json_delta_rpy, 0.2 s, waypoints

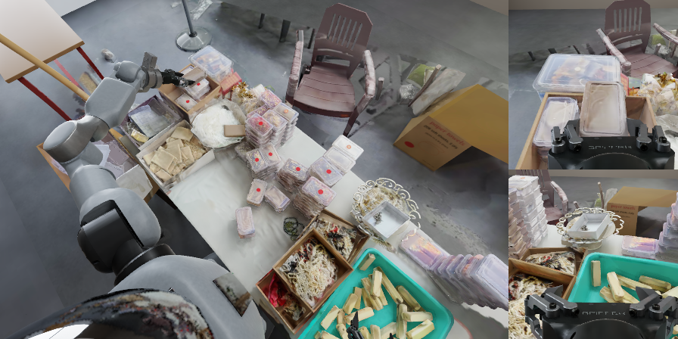R 302 -340 249, 79 22 -58, 25 -97 -2, 102. L 494 804 252, 78 10 -62, 13 -99 0, 66. Camera 131 -9 1067, 29 30 -91, 72 -69 0

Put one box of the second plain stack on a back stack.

{"left": {"position": {"x": 0.7, "y": 8.0, "z": 0.2}, "rotation": {"roll": 0.4, "pitch": 0.0, "yaw": 0.9}, "grip": 0.51}}
